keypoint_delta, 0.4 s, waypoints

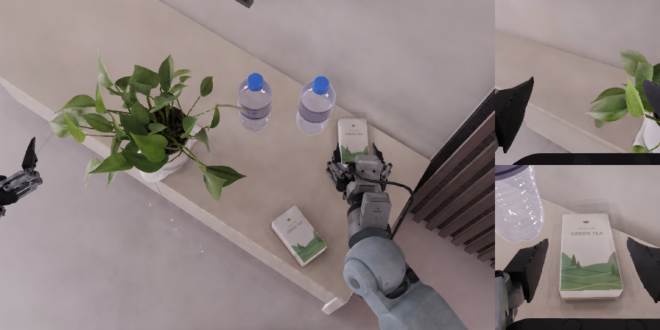R 214 1146 415, 2 47 88, 100 0 -3, 68. L -385 911 346, 6 28 96, 100 0 -6, 92. Camera 1197, 0 95 31, 100 0 0

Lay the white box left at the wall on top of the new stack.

R504530517491499499500499502
